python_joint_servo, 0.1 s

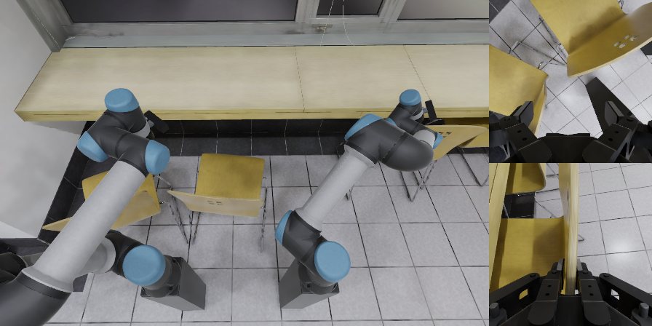R joints -225 -36 66 -149 -111 46, 652 -896 74, 6 -58 -81, -99 8 -13, 12. L joints -204 -116 115 -90 -89 18, 338 299 316, 2 0 -100, -67 -75 -2, 85. Camera -187 -21 1090, 54 0 -84, -2 -100 -1
right.servo_j([-3.928, -0.627, 1.153, -2.606, -1.946, 0.799])
right.gripper.move(0.012)
left.servo_j([-3.562, -2.029, 2.013, -1.573, -1.560, 0.310])
left.gripper.move(0.085)

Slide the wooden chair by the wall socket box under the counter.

right.servo_j([-3.919, -0.601, 1.101, -2.577, -1.950, 0.809])
right.gripper.move(0.000)
